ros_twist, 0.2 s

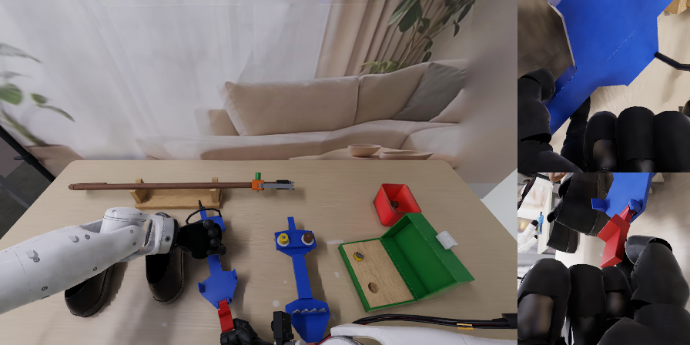R 247 53 51, 67 27 -69, 38 -93 1, 0, tips 1 -145 194, 15 -146 188, -4 -124 119, -5 -129 104, 21 -117 96. L 437 129 28, 1 0 -100, 37 -93 1, 27, tips -16 138 204, 4 168 192, -4 128 108, 4 136 94, 15 128 80. Camera 161 -10 622, 70 1 -72, 0 -100 -1

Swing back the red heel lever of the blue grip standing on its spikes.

right_twist: {linear: {x: 0.005, y: -0.003, z: 0.000}, angular: {x: 0.00, y: 0.00, z: 0.00}}
right_gripper: {position: 0.000}
right_thumb: {thumb_x: 0.000, thumb_y: 0.000, thumb_z: 0.000}
right_index: {index_x: 0.000, index_y: 0.000, index_z: 0.000}
right_middle: {middle_x: 0.000, middle_y: 0.000, middle_z: 0.000}
right_ring: {ring_x: 0.000, ring_y: 0.000, ring_z: 0.000}
right_little: {little_x: 0.000, little_y: 0.000, little_z: 0.000}
left_twist: {linear: {x: 0.000, y: 0.000, z: 0.000}, angular: {x: 0.00, y: 0.00, z: 0.00}}
left_gripper: {position: 0.000}
left_thumb: {thumb_x: 0.000, thumb_y: 0.000, thumb_z: 0.000}
left_index: {index_x: 0.000, index_y: 0.000, index_z: 0.000}
left_middle: {middle_x: 0.000, middle_y: 0.000, middle_z: 0.000}
left_ring: {ring_x: 0.000, ring_y: 0.000, ring_z: 0.000}
left_little: {little_x: 0.000, little_y: 0.000, little_z: 0.000}
